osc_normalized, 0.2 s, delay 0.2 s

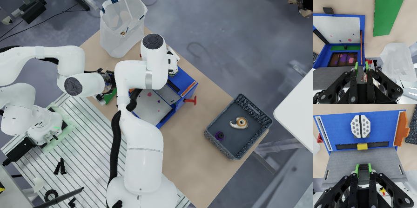R 543 12 256, 6 -1 -100, -2 -100 0, 27. L 456 139 216, 59 -1 -81, -1 100 -2, 24. Camera 255 -259 1183, 21 20 -96, 68 -73 0

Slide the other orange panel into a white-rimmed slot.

[0.000, 0.000, 0.000, 0.000, 0.000, 0.000, 1.00, 0.036, 0.002, -0.033, 0.000, 0.000, 0.000, 0.42]
